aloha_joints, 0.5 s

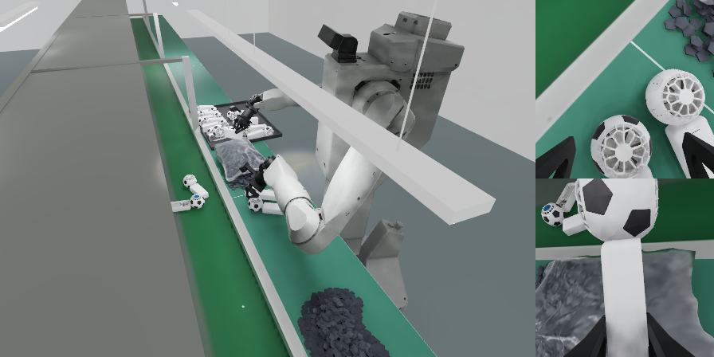R joints 31 -57 -25 93 -49 -33 44, 474 -563 164, 62 48 -62, 38 -87 -30, 29. L joints 49 36 -89 -118 99 28 -56, 412 -78 104, 39 -38 -84, -56 -82 11, 81. Camera 471 1087 965, -9 -82 -56, -99 11 0
[0.848, 0.632, -1.545, -2.052, 1.726, 0.487, -0.980, 0.90, 0.536, -0.994, -0.429, 1.621, -0.848, -0.581, 0.768, 0.32]

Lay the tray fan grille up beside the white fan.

[0.876, 0.633, -1.575, -2.051, 1.741, 0.469, -0.971, 0.92, 0.545, -0.895, -0.397, 1.736, -0.903, -0.523, 0.769, 0.00]
